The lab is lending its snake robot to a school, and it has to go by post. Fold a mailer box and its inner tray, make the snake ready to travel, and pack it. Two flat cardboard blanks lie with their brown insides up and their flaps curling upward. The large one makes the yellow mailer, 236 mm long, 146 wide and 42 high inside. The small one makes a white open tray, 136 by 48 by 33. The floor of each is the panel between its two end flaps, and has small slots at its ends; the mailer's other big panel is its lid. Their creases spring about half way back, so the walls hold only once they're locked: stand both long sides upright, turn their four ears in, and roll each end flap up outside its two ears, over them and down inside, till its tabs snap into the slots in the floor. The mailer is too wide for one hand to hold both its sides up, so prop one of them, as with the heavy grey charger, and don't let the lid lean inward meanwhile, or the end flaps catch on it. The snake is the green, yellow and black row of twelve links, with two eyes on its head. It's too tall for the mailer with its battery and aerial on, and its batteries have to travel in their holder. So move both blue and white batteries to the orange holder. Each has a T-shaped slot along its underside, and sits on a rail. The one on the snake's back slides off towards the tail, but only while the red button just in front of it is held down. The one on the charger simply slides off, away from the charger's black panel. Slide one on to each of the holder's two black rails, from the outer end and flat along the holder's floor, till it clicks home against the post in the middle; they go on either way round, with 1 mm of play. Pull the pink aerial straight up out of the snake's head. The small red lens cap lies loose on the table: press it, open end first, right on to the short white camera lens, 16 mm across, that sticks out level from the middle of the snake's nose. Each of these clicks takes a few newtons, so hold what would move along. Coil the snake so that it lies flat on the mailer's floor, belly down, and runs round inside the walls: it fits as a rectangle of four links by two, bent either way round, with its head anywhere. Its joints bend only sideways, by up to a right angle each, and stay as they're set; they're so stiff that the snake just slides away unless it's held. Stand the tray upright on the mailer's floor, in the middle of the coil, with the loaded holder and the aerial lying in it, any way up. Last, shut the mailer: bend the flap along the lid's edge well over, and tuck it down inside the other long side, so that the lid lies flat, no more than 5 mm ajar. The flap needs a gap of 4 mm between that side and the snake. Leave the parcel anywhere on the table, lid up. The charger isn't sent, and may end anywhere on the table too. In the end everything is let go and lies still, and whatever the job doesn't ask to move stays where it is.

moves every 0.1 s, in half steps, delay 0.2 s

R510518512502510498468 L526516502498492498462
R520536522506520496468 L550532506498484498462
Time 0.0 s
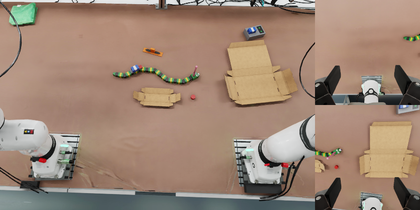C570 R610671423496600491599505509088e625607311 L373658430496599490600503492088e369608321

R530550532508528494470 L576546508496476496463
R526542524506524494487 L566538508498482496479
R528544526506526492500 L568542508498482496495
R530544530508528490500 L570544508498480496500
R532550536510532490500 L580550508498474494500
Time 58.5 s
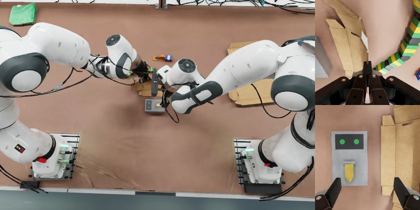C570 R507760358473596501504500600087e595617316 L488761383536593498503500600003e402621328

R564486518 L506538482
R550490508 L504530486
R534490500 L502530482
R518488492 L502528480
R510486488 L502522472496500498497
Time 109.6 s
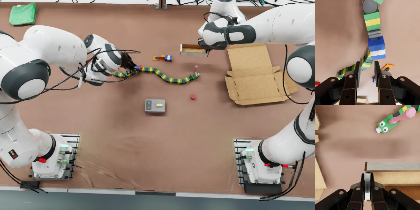C570 R571745420503600499401503510009e613617328 L468756401545588518469497595026e403618322

R546562574 L484508522496468492500
R536554564 L484510520498476494500
R538558566 L486510516500484498500
R540560570e516552562 L488508512502492500500
R544560572502500500490e520556562 L490506508
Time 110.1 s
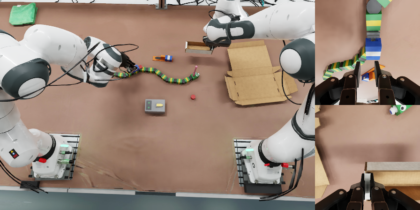C570 R579753429502600498401503512009e614623336 L467757404546586522454502589026e403618323

R548564574 L490504508
R544562570 L488502506
R534554560502500498490 L490502506
R522552550 L494502504
R514548542e520548542
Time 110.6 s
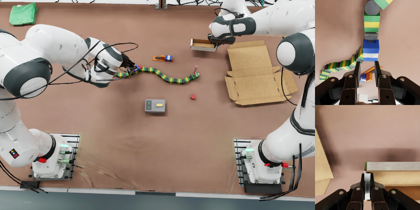C570 R587760438502600498401502513009e617629343 L466757404546586523452502588026e404619323

R512546536e522544538
R508544528
R508542522
R502540518
R498540514
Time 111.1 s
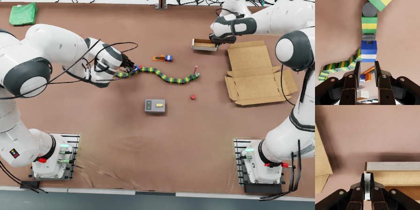C570 R591766443502600498401502512009e620635348 L466757405546586524452501588026e403619324

R496538512e514530522
R498538512e518530524
R498534514
R502528514
R502524514
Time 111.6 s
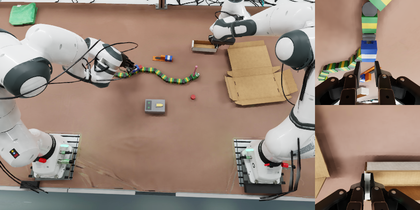C570 R590769443502600498401502511009e621637350 L466757405546586524452501588026e403619324

R498520512
R496520510
R498520510
R498520510
R500514508
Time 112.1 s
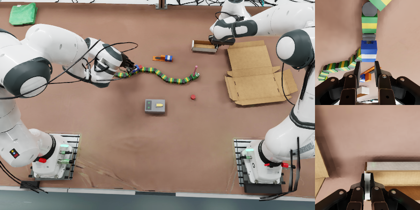C570 R590770444503600499401503512009e623638351 L466757405546586524452501588026e403619324

R500508506
hold
hold
R502496498
R500496496
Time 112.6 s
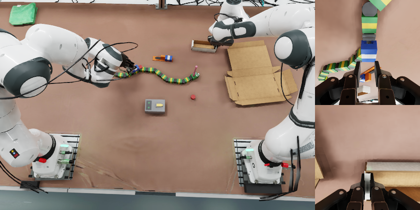C570 R590773446503600499401503513009e623640352 L466757405546586524452501588026e403619324

R500498496
R500498496
R502498496
R502498496
R502498496
R502498496
R502498496500500500516 L498500500500500500530
R502498496500500500516 L498498500500500500530
R502498496500500500516 L498498500500500500529
R502498496500500500506 L498498498500500500516
R502470496 L498498498
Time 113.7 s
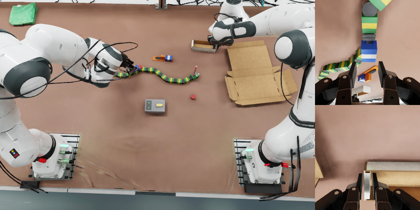C570 R590773446503600500401503513025e623640352 L466757405546586524452501588052e403619324

R502442496 L498498500
R498430494 L498498498
R494428488498502500500e514462476 L498498498
R476444478494514500500e504472480 L500498498
R462460472492526498500 L500498498
